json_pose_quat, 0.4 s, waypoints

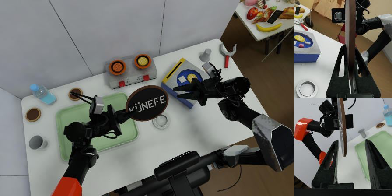R 279 -134 329, 23 97 12, 84 -14 -52, 35. L 272 42 323, 5 -99 9, -87 0 49, 5. Camera 91 58 903, 34 -13 -93, -35 -94 0
{"right": {"position": [0.279, -0.134, 0.329], "rotation": [0.606, -0.614, -0.254, -0.437], "gripper": 0.035}, "left": {"position": [0.272, 0.042, 0.323], "rotation": [0.628, 0.589, -0.326, 0.390], "gripper": 0.005}}

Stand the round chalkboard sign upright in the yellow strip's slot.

{"right": {"position": [0.280, -0.188, 0.319], "rotation": [0.436, -0.731, -0.111, -0.513], "gripper": 0.036}, "left": {"position": [0.333, -0.024, 0.283], "rotation": [0.557, 0.598, -0.338, 0.467], "gripper": 0.000}}
